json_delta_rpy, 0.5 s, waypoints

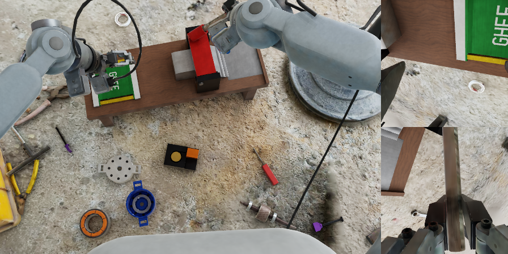R 682 -128 325, 61 7 -79, 63 55 54, 15. L 580 176 250, 31 -32 -90, -5 94 -35, 92. Camera 104 7 1197, 29 -2 -96, -5 -100 0

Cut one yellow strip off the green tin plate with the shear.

{"right": {"position": {"x": -0.1, "y": 0.0, "z": 0.1}, "grip": 0.00}, "left": {"position": {"x": 1.6, "y": 31.1, "z": -16.7}, "rotation": {"roll": 11.1, "pitch": 2.4, "yaw": -18.3}, "grip": 0.90}}
